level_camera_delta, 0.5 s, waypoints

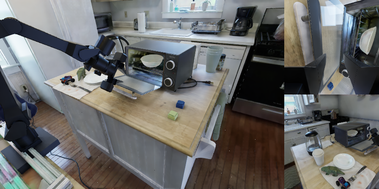R -112 306 630, 45 70 55, 44 -72 54, 37. Camera 413, -3 55 84, 100 5 0

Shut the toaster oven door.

R455535449499500501501
